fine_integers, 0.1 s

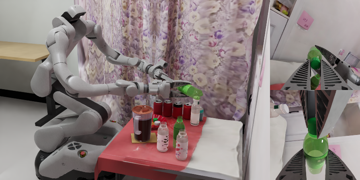R 749 7 328, 92 39 -3, 7 -8 99, 72. L 660 57 339, 81 -57 -10, -46 -74 49, 32. Camera 1035 -1660 930, -33 88 -34, 94 35 0
74940,672,32771,11018,14936,15490,7159,65977,5739,33863,19149,-955,14565,3158

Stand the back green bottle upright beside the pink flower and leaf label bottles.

75027,461,32530,11079,14955,15423,4474,65953,5610,33655,17719,3574,11186,1649
